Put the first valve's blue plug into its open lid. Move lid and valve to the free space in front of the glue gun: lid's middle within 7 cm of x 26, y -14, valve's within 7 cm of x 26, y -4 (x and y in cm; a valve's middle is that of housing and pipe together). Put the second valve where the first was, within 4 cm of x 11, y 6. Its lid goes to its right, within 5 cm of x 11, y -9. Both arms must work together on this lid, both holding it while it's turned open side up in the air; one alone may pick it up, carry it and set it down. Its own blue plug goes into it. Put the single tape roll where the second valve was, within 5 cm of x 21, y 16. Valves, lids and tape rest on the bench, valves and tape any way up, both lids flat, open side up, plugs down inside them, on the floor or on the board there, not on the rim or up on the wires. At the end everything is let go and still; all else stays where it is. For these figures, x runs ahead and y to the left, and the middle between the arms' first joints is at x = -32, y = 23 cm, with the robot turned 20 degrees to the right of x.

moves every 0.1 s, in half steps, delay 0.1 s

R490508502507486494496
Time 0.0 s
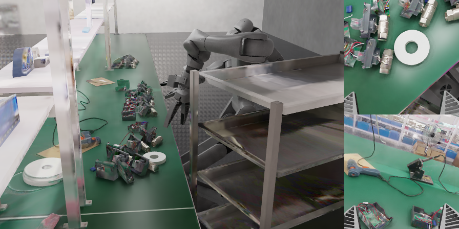C520 R483654760407536491480471594119e645621756 L500656631471596495556521580119e572548580

R483516506514472489495
R474510504514466489491
R471506500514466491494
R470510503514466491492
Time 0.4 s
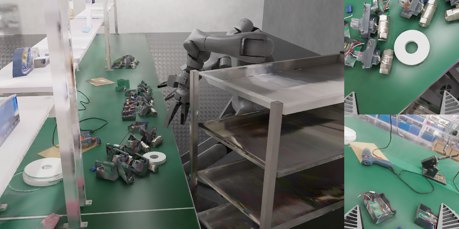C520 R480658762415546476457464583108e635633768 L500656631471596495556521580119e572548580

R472512502516466490495
R470512505516466490492
R472512504516466488494
R471512507516466488492
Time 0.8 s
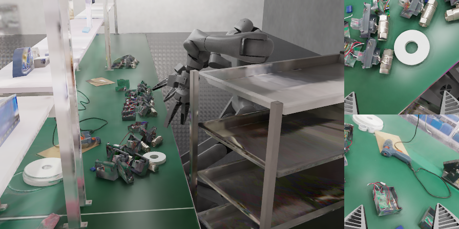C520 R476662763427557462435461566097e617642788 L500656631471596495556521580119e572548580

R471510507516466490495
R471510508518466490492
R473510508518464490494e411452604
R472508510518464490492e412436602
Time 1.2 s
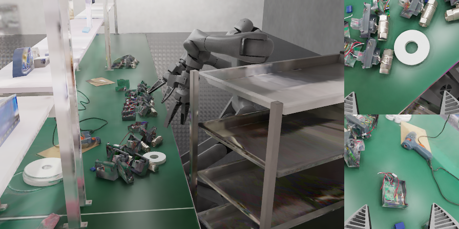C520 R471666764443567452418462544086e598639807 L500656631471596495556521580119e572548580

R474514512520464489495
R475514510518464488492
R475512508516466488494e409422561
R472508510516466490492e411406559
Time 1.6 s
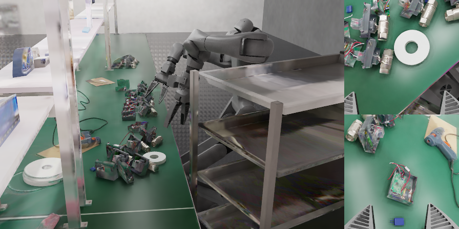C520 R467669766462577449407467518074e580626821 L500656631471596495556521580119e572548580

R474514514520464489495
R472510514520464489492
R467500516519466492494
R459492519519466494492
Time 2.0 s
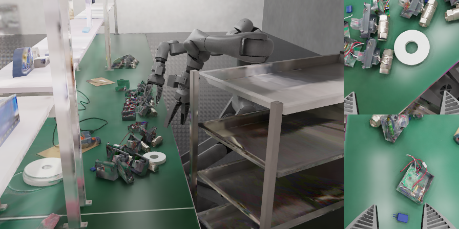C520 R467678767486586451403479490063e563612828 L500656631471596495556521580119e572548580

R446480524518466498494
R443478513518462496492e381480471
R438480506518456496494e364442467
R437478510523450493492e350406460
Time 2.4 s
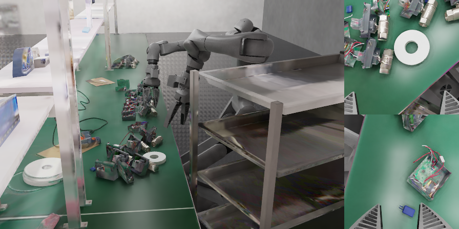C520 R464682769498590456404486475051e548606826 L500656631471596495556521580119e572548580

R435480519527444492495e334382445
R434480527533436491493e322362429
R435478539537430492495e314350408
R434476552542426503500e340352417
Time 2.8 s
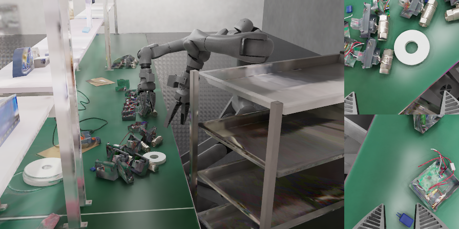C520 R463688763512590458409493458041e534601820 L500656631471596495556521580119e572548580

R427472570545424517500e370358431
R425470578545426525500e402372446
R425470570538432532500e432394460
R438476536525442531500e462428476
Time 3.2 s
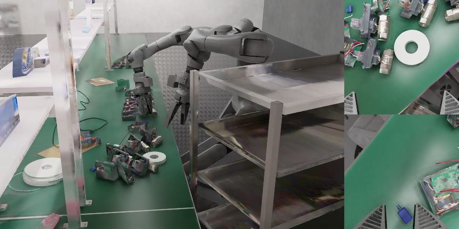C520 R458691772517597484433499426041e520590813 L500656631471596495556521580119e572548580

R464490496511456522500
R492516490509464514500
R501520494508470510500
R503516493506476507500
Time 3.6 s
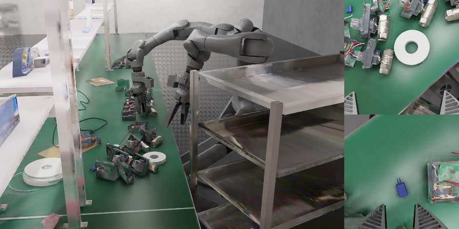C520 R452692771506600495455498411041e517583811 L500656631471596495556521580119e572548580

R503510495503488503500
R503508495503490503500e498486498
R500512500503488505500e498484498
R491504496504486507500
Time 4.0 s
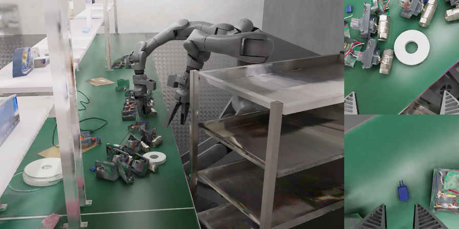C520 R453694771504600497464499407041e517582811 L500656631471596495556521580119e572548580

R495506497503486505500
R500510498503486505500
R502508498503490503500
R502504500
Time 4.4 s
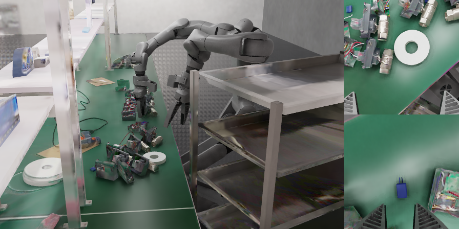C520 R453696770500600499472499404041e516581811 L500656631471596495556521580119e572548580

hold
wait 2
R504504501502498500500
R506506499502496500500
R507508496
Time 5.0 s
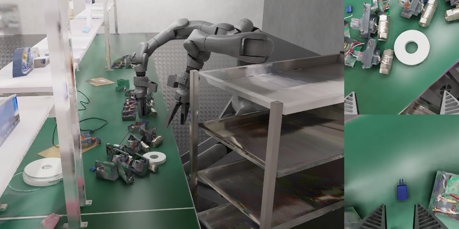C520 R453696770500600500473500404041e516582811 L500656631471596495556521580119e572548580

R509508496500496500500
R508510498
R510510500500496500500
R512512499
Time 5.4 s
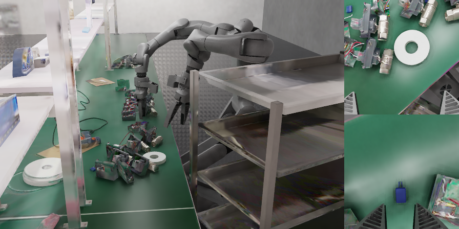C520 R454697769500600500476500403041e517582811 L500656631471596495556521580119e572548580

R512512497500498500500
R512512497502496500500
R512512499
R510512500500496500500
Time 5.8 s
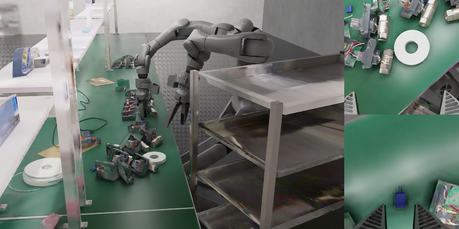C520 R456699768500600501478500402041e517582812 L500656631471596495556521580119e572548580

R510512498
R510514500
R506514501
R505514503
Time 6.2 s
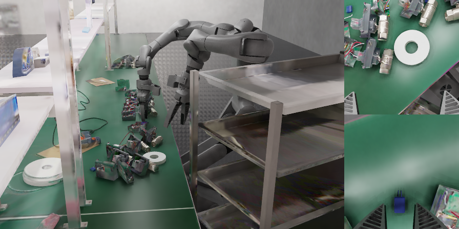C520 R457700768499600500480500402041e517583812 L500656631471596495556521580119e572548580

R503512503
R502510502
R502508502
R502508502
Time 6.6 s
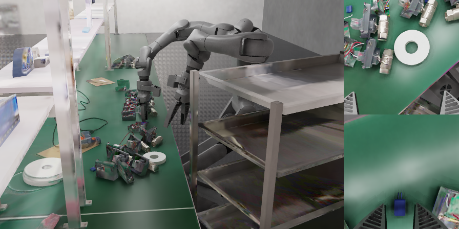C520 R457702768499600500480500402041e517583812 L500656631471596495556521580119e572548580

R503508503
R503508503
R500508502
R500508502
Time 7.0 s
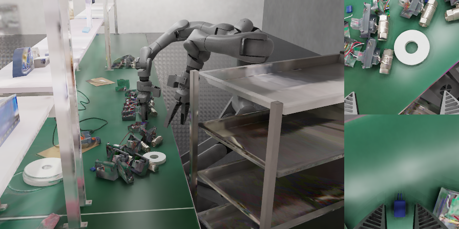C520 R457703768499600500480500402041e517583812 L500656631471596495556521580119e572548580

R500508502
R501508504
R503508503
R502508502
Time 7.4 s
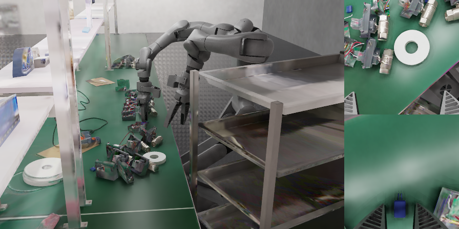C520 R457703768499600500480500402041e517584811 L500656631471596495556521580119e572548580

R502508502
R502508502
R500508502
R501508504
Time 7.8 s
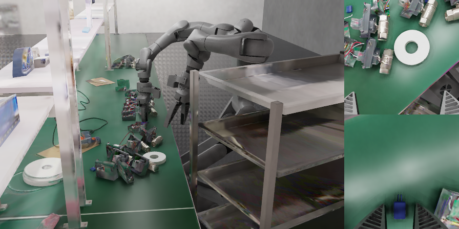C520 R457704768499600500480500402041e517584811 L500656631471596495556521580119e572548580

R503508503
R502508502
R500500500
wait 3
R500502500500500500469
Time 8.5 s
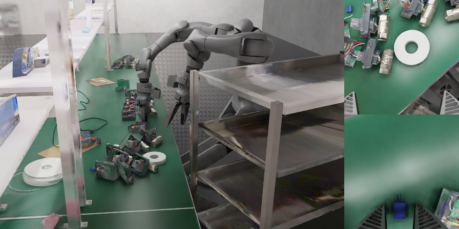C520 R457704768499600500480500402041e517584811 L500656631471596495556521580119e572548580

R500502500500500500469
R500500500500500500487
R502500500500500500492
R500500500500500500492
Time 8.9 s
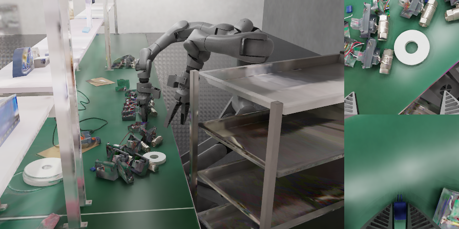C520 R457704768499600500480500402018e517584811 L500656631471596495556521580119e572548580

R500500500500500500492
R502476502
R502452500
R498430498
R495422497
R495448497
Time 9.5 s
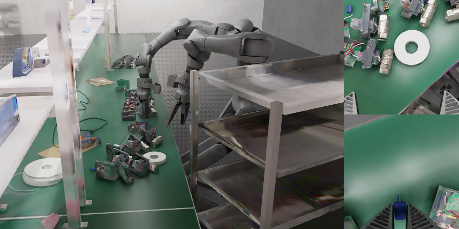C520 R458694768500600501479501402018e518581813 L500656631471596495556521580119e572548580

R495478495
R497492495
R499494496
R499494496
R499494496
R499494496
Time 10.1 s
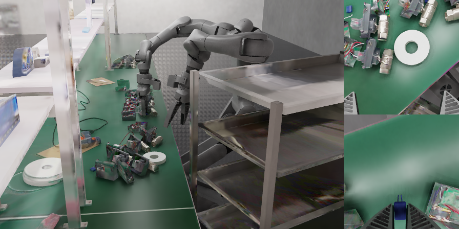C520 R457692768499600501480501402018e519579813 L500656631471596495556521580119e572548580

R499496496
hold
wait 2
R483500479499512494490
R466500458495522489490
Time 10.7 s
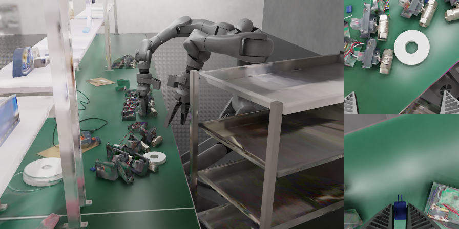C520 R456690766501600499476499403018e517579811 L500656631471596495556521580119e572548580

R459504452498524490490
R466506456500522490490
R472506467500516492490
R469488462499518494490
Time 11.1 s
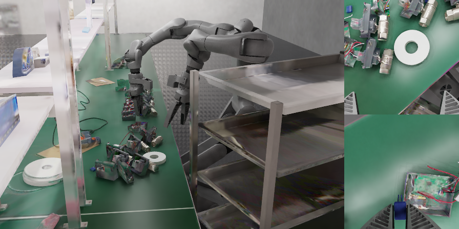C520 R448689757507600496461499408018e509580801 L500656631471596495556521580119e572548580

R464468449498520492490
R473478469499512494490e473494455
R492500492e489494480
R497502503
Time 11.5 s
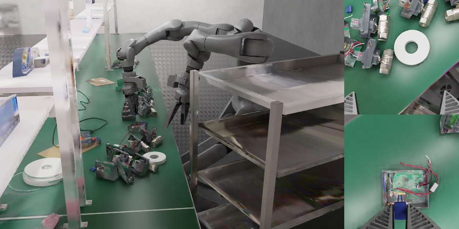C520 R444685751511599494453500412018e504581794 L500656631471596495556521580119e572548580

hold
hold
hold
hold
hold
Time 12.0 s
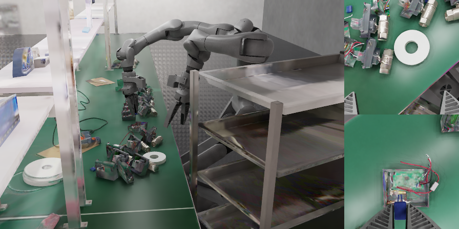C520 R444685751511599494453500412018e504581793 L500656631471596495556521580119e572548580

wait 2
R505518495
R510536490502502502490
R511548495
R510546500
R507544505
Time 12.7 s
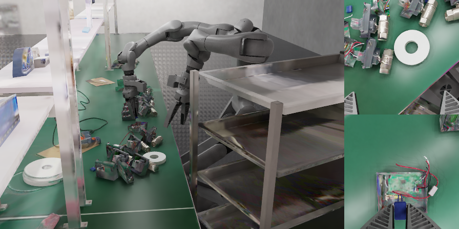C520 R445692748510599494453499412018e504582793 L500656631471596495556521580119e572548580

R504544507e495510487
R502538508e495508487
R500524498
R502520498
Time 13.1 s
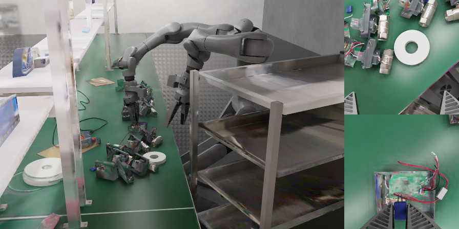C520 R445699749510599494453500412018e503585791 L500656631471596495556521580119e572548580

R502520502
R499514504
R497512507
R499508504500500500514
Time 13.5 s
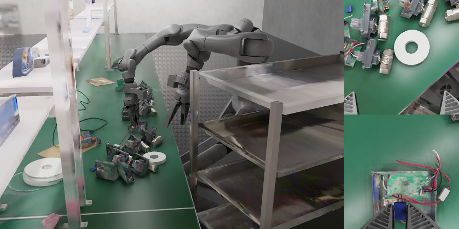C520 R444701749510599494452500412018e503586790 L500656631471596495556521580119e572548580

R500504502500500500511
R500502502500498500508
hold
hold
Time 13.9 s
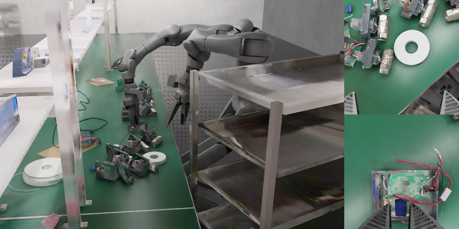C520 R445702749510599494453500412027e503587790 L500656631471596495556521580119e572548580

hold
R502472500
R503444497
R499438494504502507512
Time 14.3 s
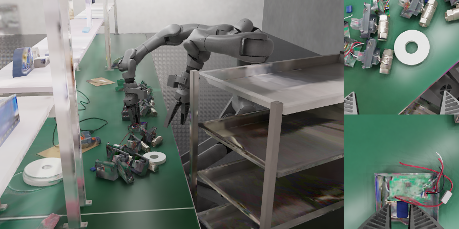C520 R446697749511599495454500411027e504584792 L500656631471596495556521580119e572548580

R498448492507502513512
R497468497513502524531
R495482497516502533527e519428531
R497484495516502535539e517438521
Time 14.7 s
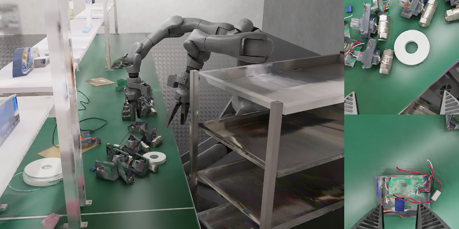C520 R447692747496600503453501412060e506573797 L500656631471596495556521580119e572548580

R492480492516500535527
R496488493518500533538
R501492494518500533527
R501494496511500520514
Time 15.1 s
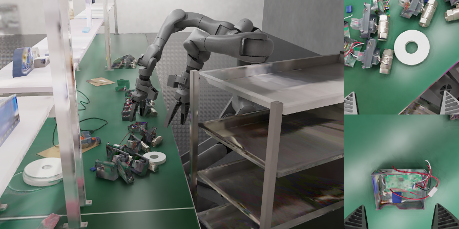C520 R446690746472595515453500412109e507566798 L500656631471596495556521580119e572548580

R502496498504500507500
R497496503
R497498505
R497498507
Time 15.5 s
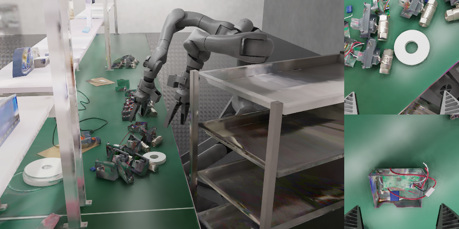C520 R446690745470594516453500412111e506565796 L500656631471596495556521580119e572548580

R497500507
hold
hold
hold
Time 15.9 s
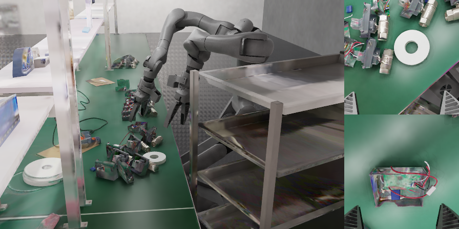C520 R446690746469594516453500412111e506565796 L500656631471596495556521580119e572548580

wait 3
R497516505
R492532510500500498500
R492544512
R495548507
R497546507
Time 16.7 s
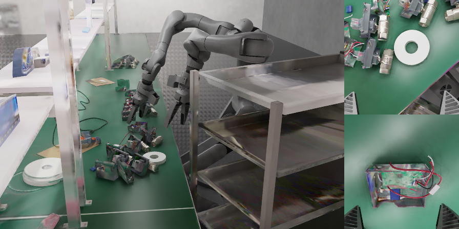C520 R443696747469594516453499412111e505568796 L500656631471596495556521580119e572548580

R497544507
R499536504
R501530504
R505520503502500498460
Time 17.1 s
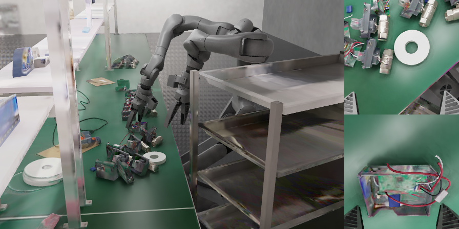C520 R441702748469594516453499412111e504572794 L500656631471596495556521580119e572548580

R506512501502500498460
R505506497500500498475
R506506499498500498476
R506506499498500498476
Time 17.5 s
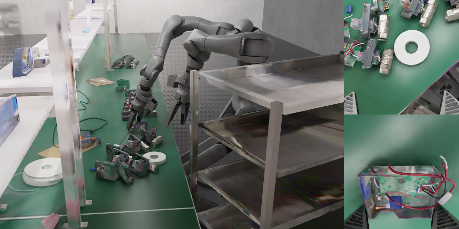C520 R441702749469594517453500412095e504572794 L500656631471596495556521580119e572548580

R506488499
R505470497
R504458499
R504456499
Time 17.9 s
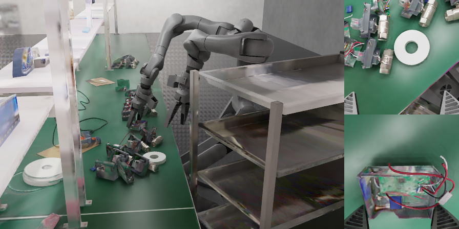C520 R441698749469594516453500412095e505571795 L500656631471596495556521580119e572548580

R504474499e507496511
R503490497e504506507
R505500497
R507504496
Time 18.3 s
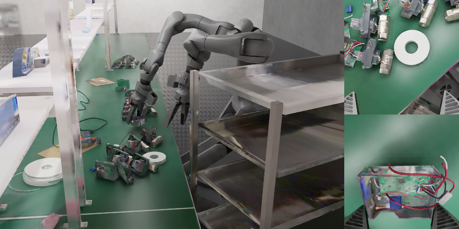C520 R441694749469594516452500412095e506569797 L500656631471596495556521580119e572548580

R505502497
R503502497
R503502497
hold
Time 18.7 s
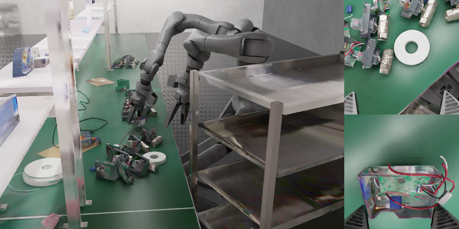C520 R442694749470594516453500412095e506569796 L500656631471596495556521580119e572548580

hold
R472500492
R441500484
R438502481
R442506480
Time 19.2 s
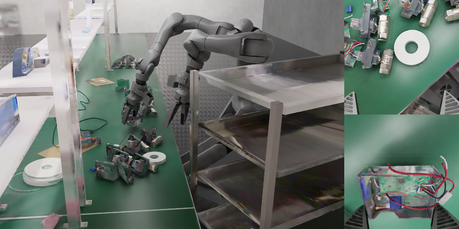C520 R432694746469594516453499412095e504572792 L500656631471596495556521580119e572548580

R438506479
R440508481
R442508478
R439508477502498498490
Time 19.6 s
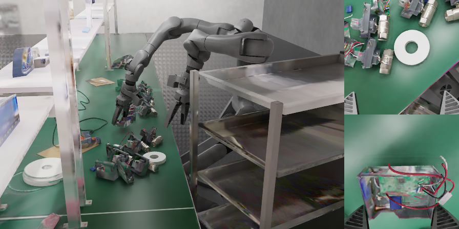C520 R418694743469594516453500412095e500577783 L500656631471596495556521580119e572548580

R441506476e488552445
R454526477e492562446
R463550490
R483548489
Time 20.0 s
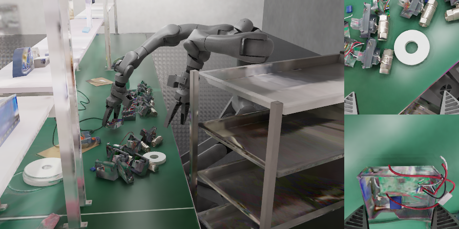C520 R407697740470594517453500412095e498586773 L500656631471596495556521580119e572548580

R500540490
R503526493
R501518496
R499510496500500500518
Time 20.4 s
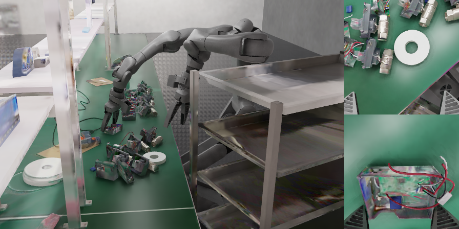C520 R407702739470594517453501412095e498592769 L500656631471596495556521580119e572548580

R499506496498500502518
R500500500500500500515
R500500500
R499500496
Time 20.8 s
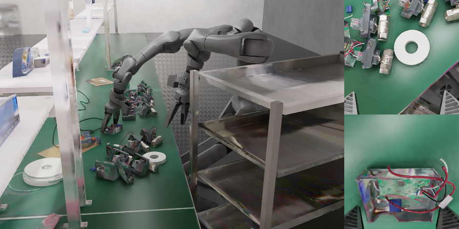C520 R407703739470594517453501412111e498593769 L500656631471596495556521580119e572548580

R503504493
hold
R502502498
hold
